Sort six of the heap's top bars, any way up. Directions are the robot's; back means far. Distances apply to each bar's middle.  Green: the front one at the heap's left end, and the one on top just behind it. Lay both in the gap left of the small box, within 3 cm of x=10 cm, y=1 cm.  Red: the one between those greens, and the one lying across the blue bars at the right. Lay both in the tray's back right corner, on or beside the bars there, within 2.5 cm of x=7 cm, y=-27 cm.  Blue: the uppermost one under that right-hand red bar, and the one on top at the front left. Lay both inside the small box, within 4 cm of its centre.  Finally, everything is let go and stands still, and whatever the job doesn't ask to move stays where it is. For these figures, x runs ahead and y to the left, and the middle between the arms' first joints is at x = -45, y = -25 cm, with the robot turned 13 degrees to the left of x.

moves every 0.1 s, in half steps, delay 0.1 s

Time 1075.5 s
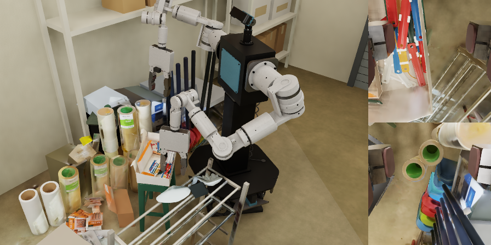C534 R461760712490599496421495561101e461665795 L484825605495600503596506474101e544749556

hold
hold
hold
hold
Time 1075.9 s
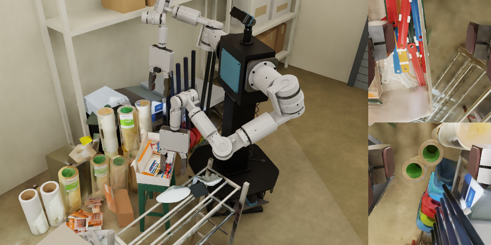C534 R461760712490599496421495561101e461665795 L484825605495600503596506474102e544749556

hold
L498498501
L496498502
L496500500
L496500500
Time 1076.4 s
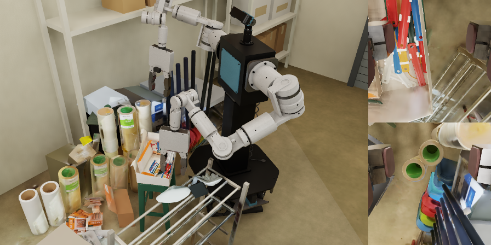C534 R461760712490599496421495561101e461665795 L484825605495600503596505474102e544749556

L496498502
L496498502
L496500502e501506513
L496500500e502506514
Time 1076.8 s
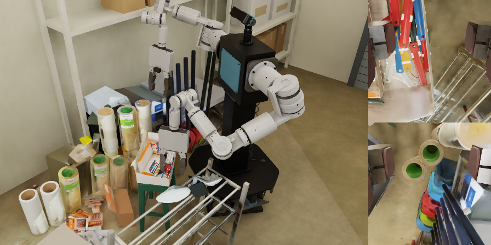C534 R461760712490599496421495561101e461665795 L483825605495600503596506474101e543749556

L497500504
L497500504
L497500504
L497500504
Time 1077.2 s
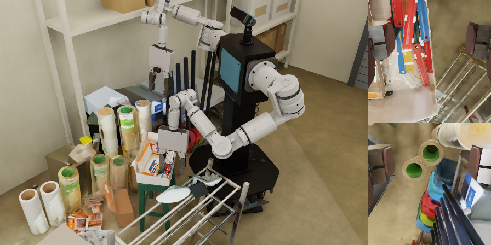C534 R461760712490599496421495561101e461665795 L482825605495600503596506474101e543749558

L497500504
L495500504500498500500
L495500504
L497500504
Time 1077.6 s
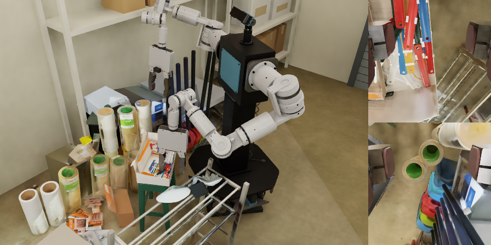C534 R461760712490599496421495561101e461665795 L482825606495600503597505474102e543749559

hold
L497500504500496500500
L498500505
L498498505
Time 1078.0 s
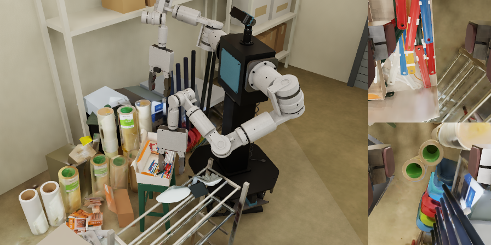C534 R461760712490599496421495561101e461665795 L481825606495600503597505476101e543749559

L498500505
L497500504500496500500
L497500504
L498500505
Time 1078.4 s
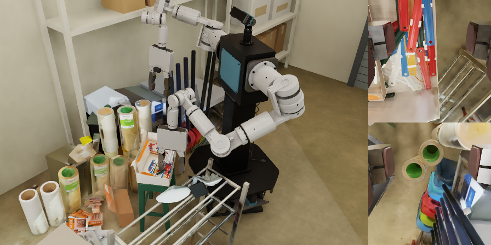C534 R461760712490599496421495561101e461665795 L481825607495600502597505477101e542749560

L498500505
L497500504500498500500
L497500504
L498500505500496500500
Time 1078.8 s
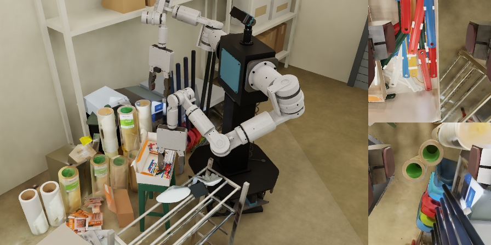C534 R461760712490599496421495561101e461665795 L480825608495600502597505478102e542749561

L498498505
L498498505
L497500504
L495500504500496500500
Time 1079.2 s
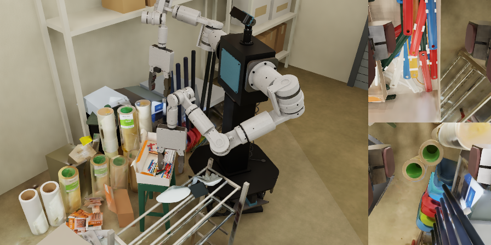C534 R461760712490599496421495561101e461665795 L480825609495600502598505480101e542748562

L496500506
L498500505
L497500504
L497500504500498500500
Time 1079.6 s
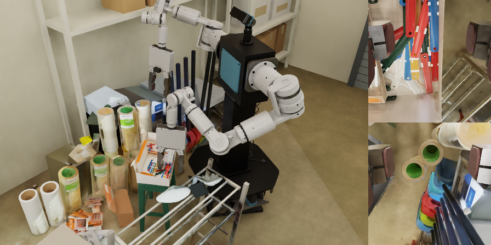C534 R461760712490599496421495561101e461665795 L479825610495600502598505482101e541748563

L498500505
L498500505500496500500
L498500505
L498500505
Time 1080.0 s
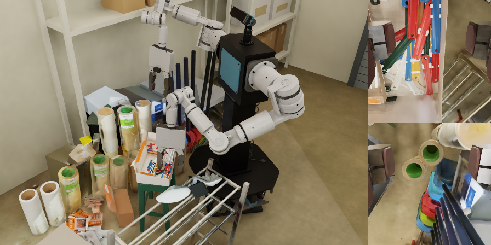C534 R461760712490599496421495561101e461665795 L479825611495600502599505484102e541748564

L497500504
hold
hold
hold
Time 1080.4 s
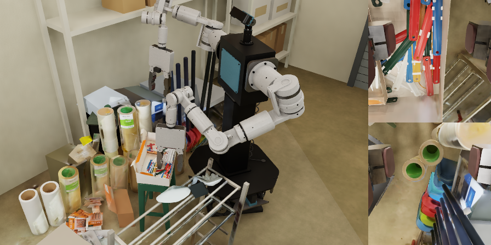C534 R461760712490599496421495561101e461665795 L479825611495600502599505484101e541748564

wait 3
L509494496505498496500
L518490492510498493500
L519488489512498492500
L517490490512498492500
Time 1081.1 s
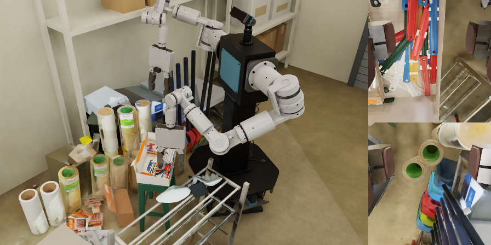C534 R461760712490599496421495561101e461665795 L480824611498600507599503485102e541748563

L512492492508498494500
L512496492508498494500
L514498493510498493500
L515500491508498494500
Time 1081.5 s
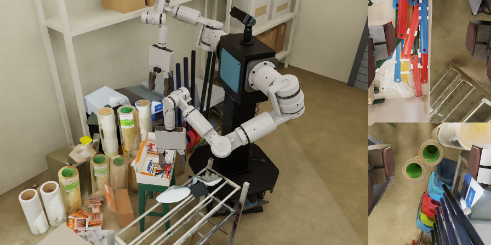C534 R461760712490599496421495561101e461665795 L483822609503599514599499486102e542748559

L512500492509498496500
L510500493509498496500
L510500493506500495500
L509500496
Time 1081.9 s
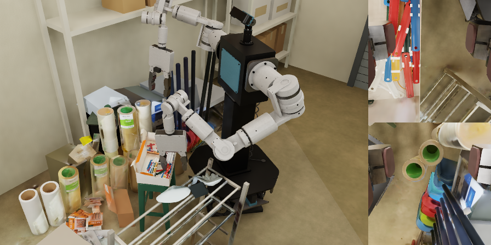C534 R461760712490599496421495561101e461665795 L486822608506598520599497487102e544749556

L507500497505498497500
L507502497505498497500
L506502495505500496500
L506502495
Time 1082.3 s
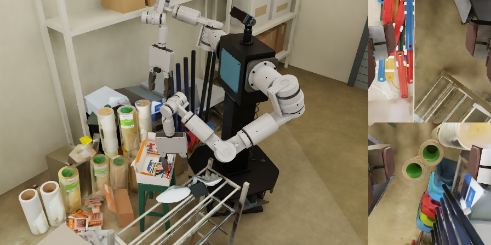C534 R461760712490599496421495561101e461665795 L488822607508597523599495487102e545749554

L505502496504498498500
L504502498
L505502497503500496500
L505502497
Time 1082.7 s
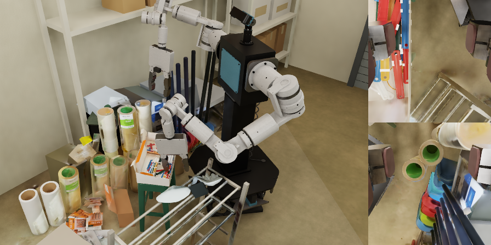C534 R461760712490599496421495561101e461665795 L489823606510596525599493488102e545750553

L505502497504498498500
L504502498
L504502498504500498500
L504502498
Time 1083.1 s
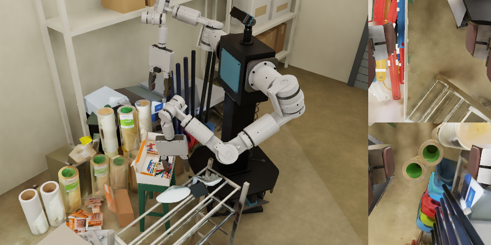C534 R461760712490599496421495561101e461665795 L490823606511596527599492488102e546750552

L505502496503500496500
L505502497
L504502498504498498500
L504500498
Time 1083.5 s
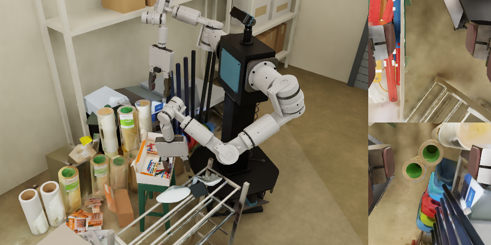C534 R461760712490599496421495561101e461665795 L491823605513595529599490488102e546750551

L504500498
hold
hold
hold
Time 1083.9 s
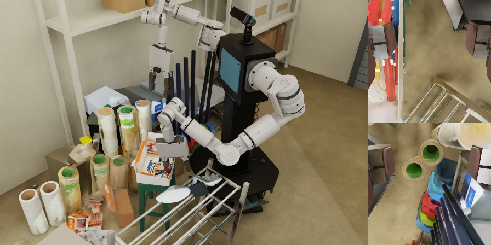C534 R461760712490599496421495561101e461665795 L491823605513594530599490488102e547751551

hold
L499502498
L501504497
L501504497
L501504497
hold
L499504498
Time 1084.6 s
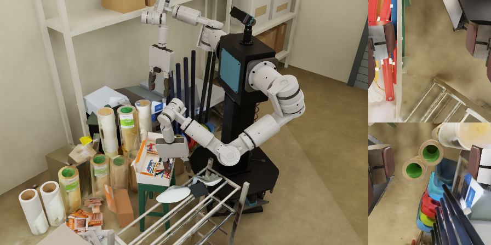C534 R461760712490599496421495561101e461665795 L491824605513594530599490488102e547751550

L499506498
L500506500
hold
hold
hold
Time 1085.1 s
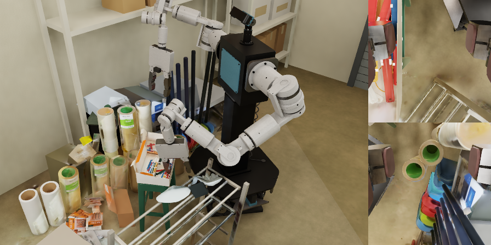C534 R461760712490599496421495561101e461665795 L491825605513594531599490488102e547751550

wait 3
L500502500
hold
L500504500
L501504502
L501504502
hold
hold
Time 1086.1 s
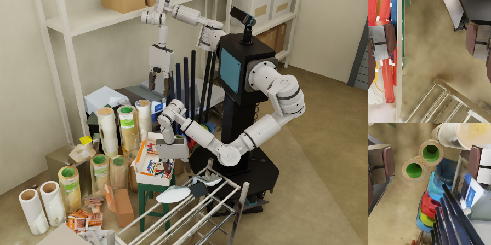C534 R461760712490599496421495561101e461665795 L491825605513594531599491488101e548751550

hold
hold
hold
L500500500
hold
L502500499
L502498499
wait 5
L499500498
L498500496
L496500497
L496498497
L498498496
L498500496
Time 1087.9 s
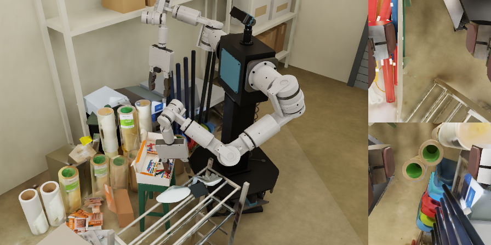C534 R461760712490599496421495561101e461665795 L491825605513594531599490488102e547751550

L499502498
L500502500
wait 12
L499500498
L498500496
L500500496
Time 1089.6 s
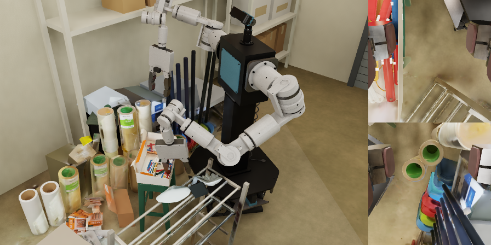C534 R461760712490599496421495561101e461665795 L491825604513594531599491488101e547751550

L500500496
hold
hold
hold
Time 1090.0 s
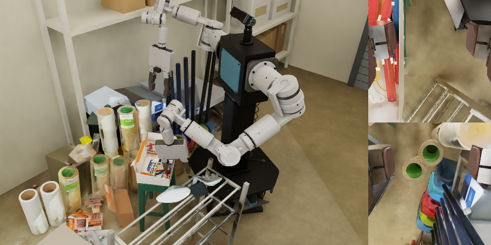C534 R461760712490599496421495561101e461665795 L491825604513594531599491487101e547751550

hold
L502500499
L502498499
L499496498
L499496498
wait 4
L501494497
L501488497
L498484496
L497482495496498500500
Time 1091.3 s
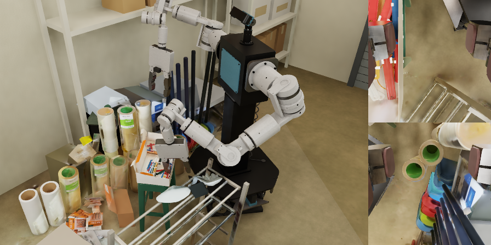C534 R461760712490599496421495561101e461665795 L491823604513594531599491487102e547750549

L499480494494500501500
L498478492494500501500
L498478490492500502500
L498478490489500501500
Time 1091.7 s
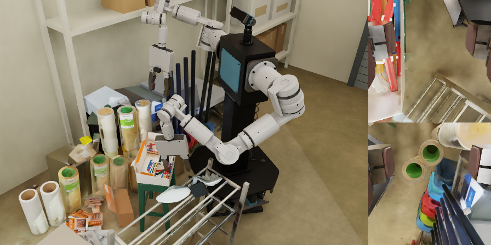C534 R461760712490599496421495561101e461665795 L491819603512595527599491487102e545748550

L497488495
L498496496
L499500498
hold
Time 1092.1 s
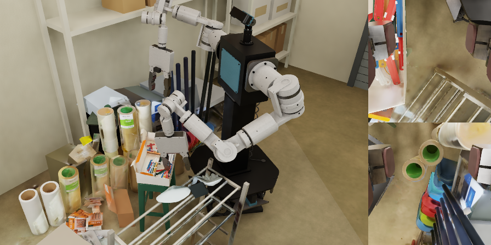C534 R461760712490599496421495561101e461665795 L490817602512596524599491487101e543747551

L501498497498498501500
L503498496494498501500
L501498497492500502500
L501496497492500502500
L500496496491500500500
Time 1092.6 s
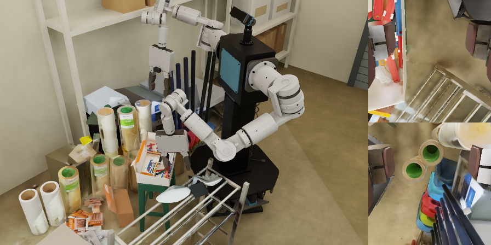C534 R461760712490599496421495561101e461665795 L491816601511597520599491487101e543746553

L500496496491500500500
L500496496494498501500
L500498496492498502500
L500498496489500501500
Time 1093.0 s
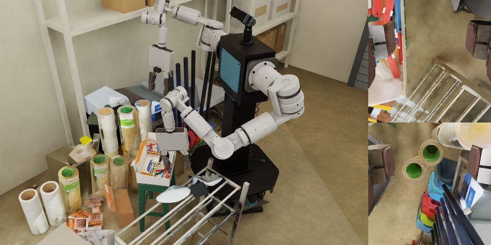C534 R461760712490599496421495561101e461665795 L491816601511598515599491486101e541745555

L500496496489500501500
L500496496489500501500
L502498495489498501500
L501498497492498502500
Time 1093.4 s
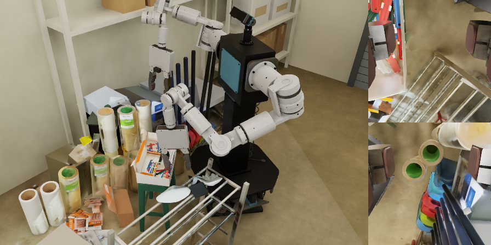C534 R461760712490599496421495561101e461665795 L491815599510599507599490487101e539744558

L502498499492502502500
L501498497487502501500
L501496497486502502500
L499496498486502502500
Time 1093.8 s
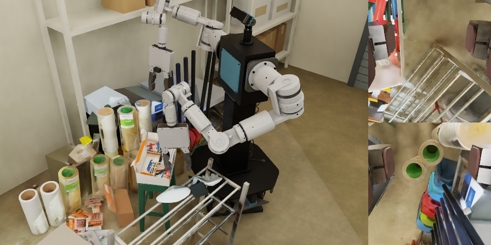C534 R461760712490599496421495561101e461665795 L491815598510600498599490489102e538743560

L500498500492502502500
hold
hold
hold
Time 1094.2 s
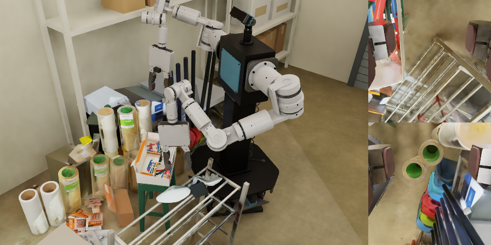C534 R461760712490599496421495561101e461665795 L491815598509599494599491488102e537742563

hold
L500502496491500500500
L503504492481502502500
L502502490481504502500
L499500489485502501500
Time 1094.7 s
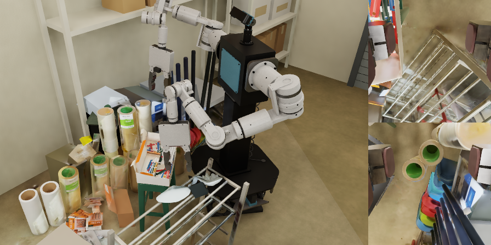C534 R461760712490599496421495561101e461665795 L492815597508599485599490488102e536742566

L499498494492500502500
L499498494
L500496491504500498500
L501496488
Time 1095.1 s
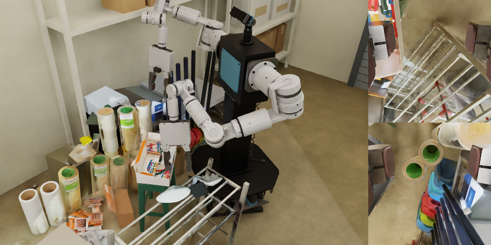C534 R461760712490599496421495561101e461665795 L491815595507598480599490488102e536741568

L500496491504500500500
L501498493
L501498493
L501500493502500499500
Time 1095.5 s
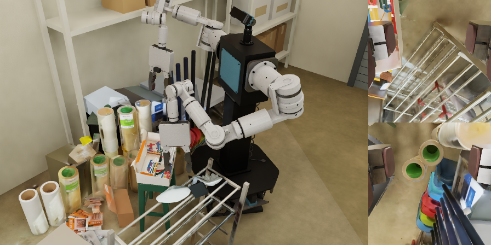C534 R461760712490599496421495561101e461665795 L491814593507598482599491488102e536741565

L502498495504500500500
L502498495
L500500496504500498500
L500500496
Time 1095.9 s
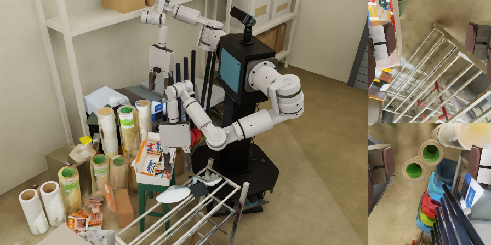C534 R461760712490599496421495561101e461665795 L492814592508599485599491488102e537742563

L502498495
L502498495503500501500
L500500496
L502500495504500498500
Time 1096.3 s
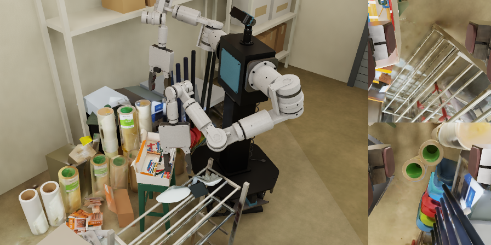C534 R461760712490599496421495561101e461665795 L492814591508599486599491488102e537742562

L503498496
L500498496503498501500
L500500496503500501500e502498481
L502500495504500498500e500496482
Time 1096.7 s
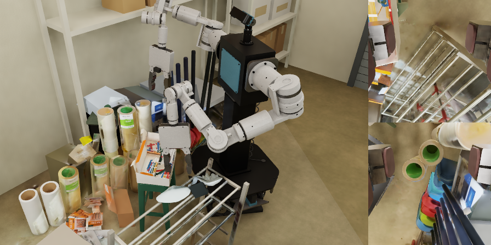C534 R461760712490599496421495561101e461665795 L492813590508599489599490488102e538742560

L502498495
hold
hold
hold
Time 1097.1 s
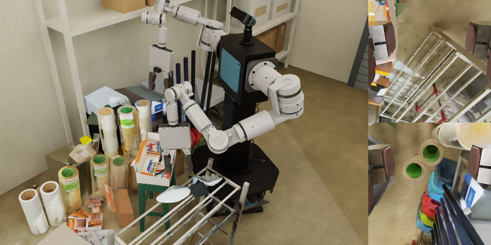C534 R461760712490599496421495561101e461665795 L493813589509599490599490488102e538742556

hold
L494502487506508504500e509502467
L490504465516522510500e528500401
L502502444520532515500e548496354
L515500447514528511500e549494378
L511500471504512505500e524496447
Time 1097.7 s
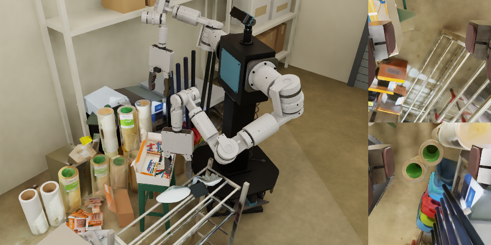C534 R461760712490599496421495561101e461665795 L493814583501600500596499471102e544742540

L501500493
hold
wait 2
L500500500500536500471
L501500502500574500471
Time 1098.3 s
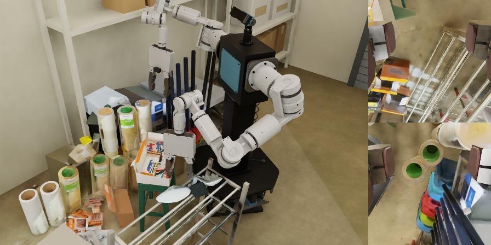C534 R461760712490599496421495561101e461665795 L494814581500600501593501462082e546741533

L500498496500584500507
L500500496500586500500
L498500496498584501500e498494496
L498498496498584501500e499502503
